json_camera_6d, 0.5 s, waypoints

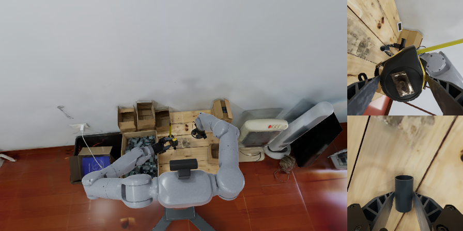R 208 158 1546, 1 47 88, -48 -77 42, 27. L -13 187 1328, 83 -28 48, 14 -74 -66, 72. Camera 1461, -1 -47 -88
{"right": {"position": [0.208, 0.158, 1.546], "rotation": [-0.877, 0.427, -0.220, -0.480, -0.771, 0.417], "gripper": 0.027}, "left": {"position": [-0.013, 0.187, 1.328], "rotation": [-0.541, -0.613, 0.576, 0.138, -0.740, -0.658], "gripper": 0.072}}

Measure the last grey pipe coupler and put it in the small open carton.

{"right": {"position": [0.145, 0.139, 1.455], "rotation": [-0.928, -0.102, -0.359, -0.056, -0.913, 0.405], "gripper": 0.016}, "left": {"position": [-0.013, 0.187, 1.328], "rotation": [-0.540, -0.615, 0.575, 0.139, -0.739, -0.660], "gripper": 0.058}}
